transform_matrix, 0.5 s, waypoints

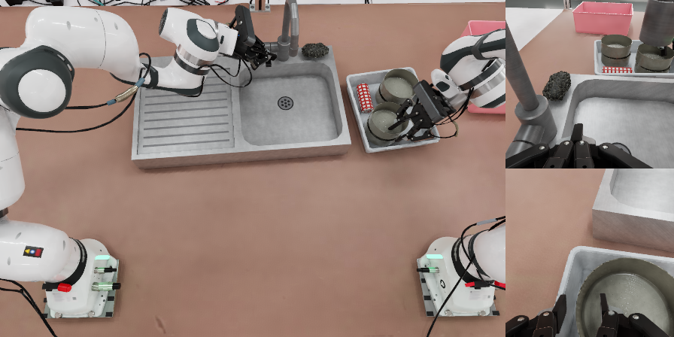R 388 -408 79, -20 58 -79, 95 32 0, 42. L 609 -23 173, 14 -82 -56, -99 -16 -1, 0. Camera -99 33 1037, 36 1 -93, 0 -100 -1
right matrix: -0.258 0.946 -0.195 0.388 0.745 0.323 0.583 -0.408 0.615 0.004 -0.789 0.079; gripper: 0.042
left matrix: 0.081 -0.987 0.141 0.609 -0.552 -0.162 -0.818 -0.023 0.830 -0.012 -0.557 0.173; gripper: 0.000

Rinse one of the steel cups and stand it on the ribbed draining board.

right matrix: -0.257 0.946 -0.196 0.388 0.745 0.324 0.583 -0.408 0.615 0.004 -0.788 0.079; gripper: 0.000
left matrix: 0.087 -0.987 0.134 0.603 -0.567 -0.160 -0.808 -0.016 0.819 -0.005 -0.574 0.165
